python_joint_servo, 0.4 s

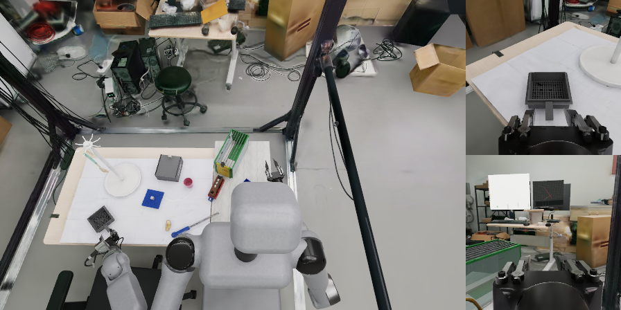R joints -84 71 21 118 13 -7 4, 496 -148 166, 97 24 -9, 24 -97 0, 40. L joints 130 -73 -85 -117 -65 23 -9, 127 676 96, 56 55 -62, 71 -71 0, 45. Camera -105 30 1365, 47 1 -88, 1 -100 -1
right.servo_j([-1.464, 1.233, 0.361, 2.066, 0.231, -0.121, 0.062])
right.gripper.move(0.040)
left.servo_j([2.272, -1.276, -1.483, -2.041, -1.138, 0.405, -0.161])
left.gripper.move(0.045)

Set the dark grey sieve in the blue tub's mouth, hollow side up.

left.servo_j([2.246, -1.263, -1.446, -2.007, -1.114, 0.364, -0.159])
left.gripper.move(0.040)
